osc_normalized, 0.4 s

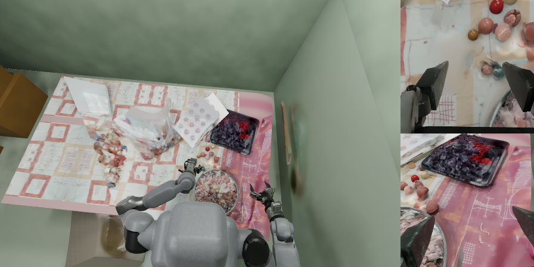R 303 -337 255, 79 20 -58, 27 -96 3, 88. L 408 53 150, 56 -7 -83, -11 -99 1, 62. Camera 64 6 1435, 41 2 -91, 10 -100 2

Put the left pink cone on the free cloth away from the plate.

[0.000, 0.000, 0.000, 0.000, 0.000, 0.000, -1.00, 0.111, -0.275, -0.094, 0.001, 0.082, 0.037, -0.38]
